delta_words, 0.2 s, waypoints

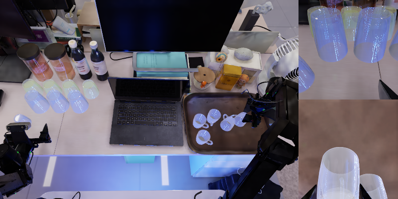R 443 788 385, -16 99 3, -36 -3 -93, 43. L -451 765 316, -8 31 95, 100 2 8, 87. Camera 847, 2 86 51, 100 -2 0

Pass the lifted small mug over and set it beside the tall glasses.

R up 11 away 1 tipaway 0 close 43 L right 26 up 3 near 2 tipnear 1 cw 4 open 1
